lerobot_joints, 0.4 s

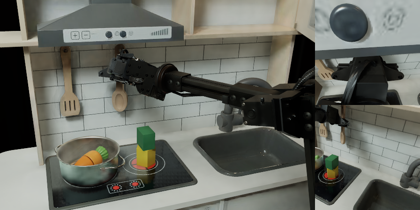R joints 24 15 -13 -63 34 69, 480 123 174, 94 -13 -30, -14 -99 -2, 17. Camera -198 325 381, 85 -37 -37, -39 -92 2
{"j1.pos": 23.9, "j2.pos": 15.4, "j3.pos": -12.7, "j4.pos": -63.1, "j5.pos": 34.5, "j6.pos": 69.5, "grip.pos": 34}

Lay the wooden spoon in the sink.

{"j1.pos": 21.0, "j2.pos": 6.0, "j3.pos": -0.2, "j4.pos": -56.1, "j5.pos": 34.7, "j6.pos": 66.8, "grip.pos": 0}
